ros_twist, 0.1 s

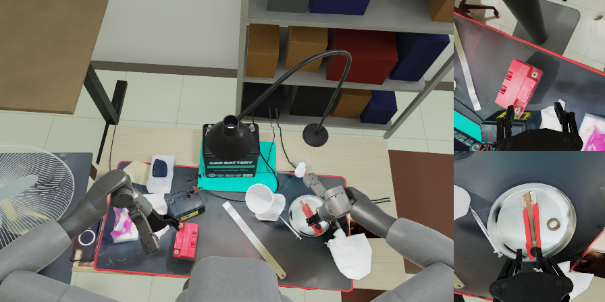R 365 -268 45, 4 4 -100, 44 -90 -2, 24. L 268 227 133, -22 -38 -90, -46 85 -24, 70. Camera 29 24 1251, 44 3 -90, 7 -100 1

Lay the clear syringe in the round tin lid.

right_twist: {linear: {x: -0.124, y: 0.047, z: 0.005}, angular: {x: 0.10, y: -0.09, z: -0.14}}
right_gripper: {position: 0.018}
left_twist: {linear: {x: 0.000, y: 0.000, z: 0.000}, angular: {x: 0.00, y: 0.00, z: 0.00}}
left_gripper: {position: 0.071}
